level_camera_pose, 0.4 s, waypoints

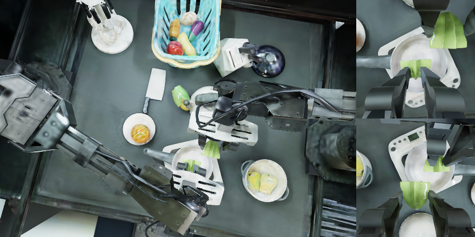R 87 585 27, -9 94 -32, -98 -2 22, 38. L 33 599 -22, 8 96 28, 97 -1 -25, 13. Camera 719, 0 99 17, 100 0 0
R522646257491594468402498522038 L508650244508596528597499475013

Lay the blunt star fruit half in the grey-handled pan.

R547646245491597477405499530000 L510658245507596525596500474000
